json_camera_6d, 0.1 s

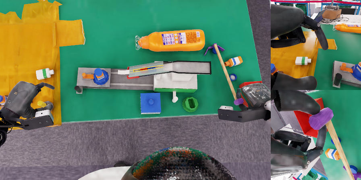R 403 45 924, 0 21 98, -19 -96 21, 20, tips 27 128 106, 34 123 150, 23 95 76, -2 102 77, -25 106 74. L -293 23 823, 57 -2 82, -11 99 11, 51, tips 49 -116 124, 49 -143 150, 20 -97 66, 0 -104 68, -17 -108 66. Camera 985, 0 -24 -97
{"right": {"position": [0.403, 0.045, 0.924], "rotation": [-0.981, 0.188, -0.042, -0.193, -0.959, 0.206], "gripper": 0.020, "thumb": [0.027, 0.128, 0.106], "index": [0.034, 0.123, 0.150], "middle": [0.023, 0.095, 0.076], "ring": [-0.002, 0.102, 0.077], "little": [-0.025, 0.106, 0.074]}, "left": {"position": [-0.293, 0.023, 0.823], "rotation": [0.817, 0.153, -0.557, -0.113, 0.988, 0.106], "gripper": 0.051, "thumb": [0.049, -0.116, 0.124], "index": [0.049, -0.143, 0.150], "middle": [0.020, -0.097, 0.066], "ring": [0.000, -0.104, 0.068], "little": [-0.017, -0.108, 0.066]}}

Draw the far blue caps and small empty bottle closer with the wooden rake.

{"right": {"position": [0.393, 0.063, 0.920], "rotation": [-0.982, 0.183, -0.040, -0.187, -0.960, 0.207], "gripper": 0.014, "thumb": [0.027, 0.127, 0.107], "index": [0.034, 0.123, 0.150], "middle": [0.023, 0.095, 0.076], "ring": [-0.002, 0.102, 0.077], "little": [-0.025, 0.106, 0.074]}, "left": {"position": [-0.293, 0.023, 0.823], "rotation": [0.816, 0.153, -0.557, -0.113, 0.988, 0.106], "gripper": 0.050, "thumb": [0.049, -0.116, 0.125], "index": [0.049, -0.143, 0.150], "middle": [0.020, -0.097, 0.066], "ring": [0.000, -0.104, 0.068], "little": [-0.016, -0.108, 0.066]}}
